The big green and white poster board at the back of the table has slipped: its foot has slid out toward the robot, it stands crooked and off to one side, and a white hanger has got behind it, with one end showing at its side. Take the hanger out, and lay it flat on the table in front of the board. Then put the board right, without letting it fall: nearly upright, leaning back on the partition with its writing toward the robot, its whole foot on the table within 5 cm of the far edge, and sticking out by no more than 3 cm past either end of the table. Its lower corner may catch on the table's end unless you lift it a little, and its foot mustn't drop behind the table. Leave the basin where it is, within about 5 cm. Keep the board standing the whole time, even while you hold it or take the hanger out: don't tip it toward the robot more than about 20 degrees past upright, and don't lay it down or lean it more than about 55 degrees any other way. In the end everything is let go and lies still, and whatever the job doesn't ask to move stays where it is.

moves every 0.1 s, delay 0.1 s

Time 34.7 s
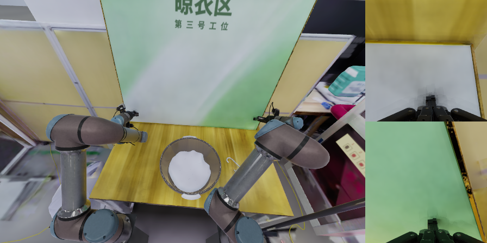C547 R654708459460560569587548509000 L406708476504551586400500505000

R501502523 L501500525
R501502523 L501500525
R501502523 L501500525
R501502522 L501500524
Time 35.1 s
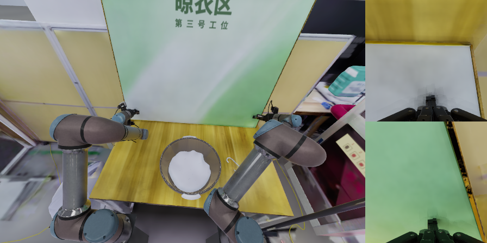C547 R655708464460560569587548509000 L407708482504551586400500505000

R501502523 L501501524
R500502523 L501501525
R500502523 L501501525
R500502523 L501500525
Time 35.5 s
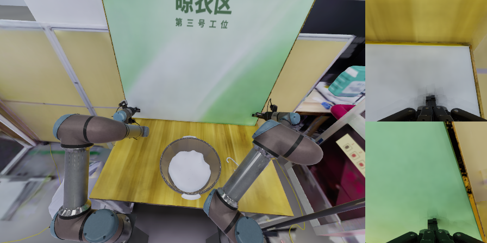C547 R655708469460560569587548509000 L407708487504551586400500505000

R501502523 L501500525
R501502522 L501500524
R501502523 L501500524
R501502523 L501501525
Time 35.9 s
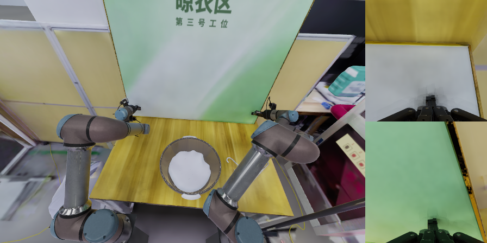C547 R656708474460560569587548509000 L408708493504551586400500505000

R500503523 L501501525
R500503523 L501501525
R500503523 L501501525
R500502522 L500500524
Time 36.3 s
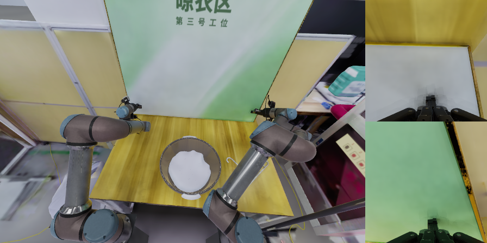C547 R656708480460560569587548509000 L408708499504551586400500505000

R500502520 L500500522
R500502518 L500500519
R500502515 L500501516
R500503512 L500500513
